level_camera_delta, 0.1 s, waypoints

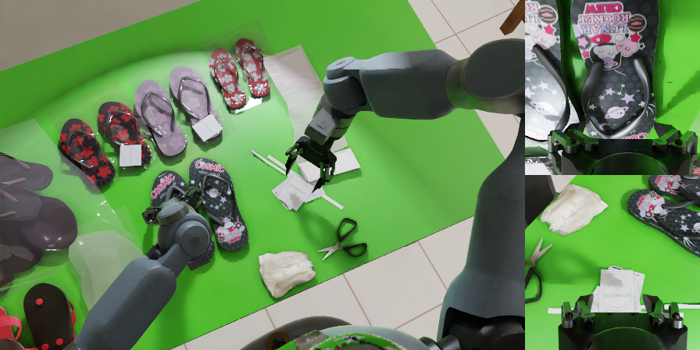R 88 1155 379, -25 90 -35, -82 0 58, 69. L -212 1190 351, -25 83 50, -89 0 -45, 95. Camera 1199, 0 95 32, 100 0 0

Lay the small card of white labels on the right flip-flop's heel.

R499521495500500500499 L500422477498501500500
